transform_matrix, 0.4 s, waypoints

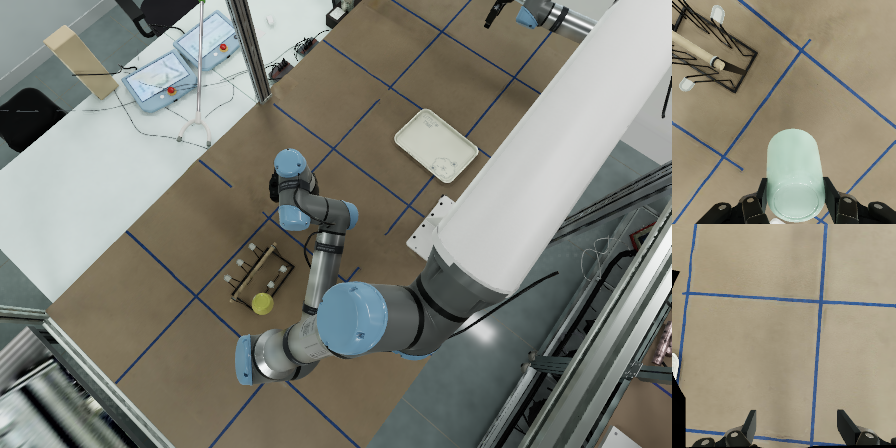R 387 -731 252, 5 3 -100, 6 -100 -3, 88. L 422 303 290, -12 -11 -99, 60 -80 1, 60. Camera 102 594 1463, 18 -23 -96, -78 -63 0
right matrix: 0.997 0.061 0.050 0.387 0.060 -0.998 0.032 -0.731 0.052 -0.029 -0.998 0.252; gripper: 0.088
left matrix: 0.792 0.598 -0.120 0.422 0.589 -0.801 -0.107 0.303 -0.161 0.014 -0.987 0.290; gripper: 0.060

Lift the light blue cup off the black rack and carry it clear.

left matrix: 0.718 0.675 -0.171 0.413 0.655 -0.738 -0.162 0.087 -0.236 0.004 -0.972 0.299; gripper: 0.019
